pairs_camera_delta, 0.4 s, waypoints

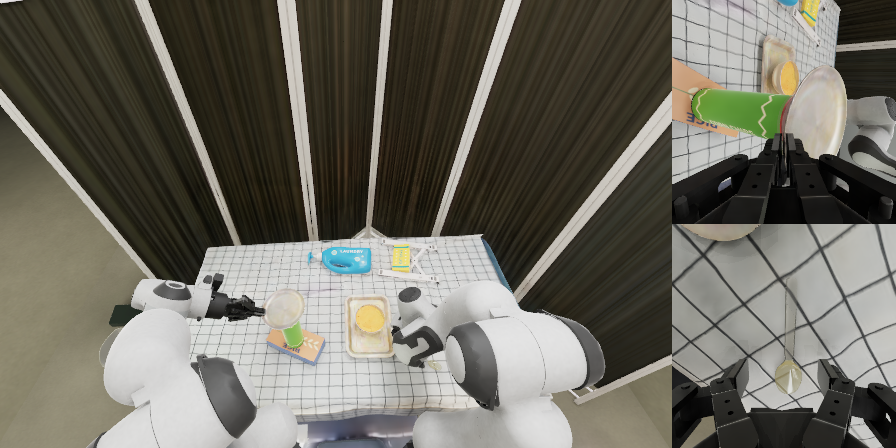R 315 468 1044, 30 79 53, 56 -59 58, 60. L -238 273 914, 84 29 46, 53 -64 -56, 4. Camera 1127, -2 -69 -72

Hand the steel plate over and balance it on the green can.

R: position x=+1 y=-2 z=+4 rotation rx=+1.1 ry=+0.6 rz=+0.4 | L: position x=+2 y=-1 z=-1 rotation rx=-0.2 ry=+0.5 rz=+0.1 grip=-4
